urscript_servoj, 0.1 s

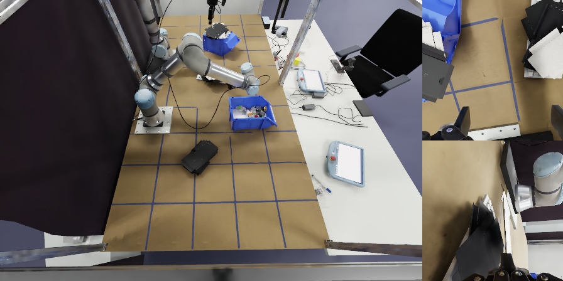R joints 95 -39 67 -51 -48 112, 506 -19 102, -74 61 -28, -15 26 95, 1. L joints -88 -84 -91 -100 92 12, 431 261 369, -9 3 -100, -17 -99 -2, 87. Camera 421 -1131 1018, 0 49 -87, 100 -1 -1
servoj([1.6530, -0.6795, 1.1633, -0.8816, -0.8463, 1.9627]) # right
rq_move(252) # right
servoj([-1.5443, -1.4744, -1.5904, -1.7390, 1.6075, 0.2066]) # left
rq_move(2) # left

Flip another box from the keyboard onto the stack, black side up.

servoj([1.6414, -0.6590, 1.1104, -0.7546, -0.8319, 1.8686]) # right
rq_move(255) # right
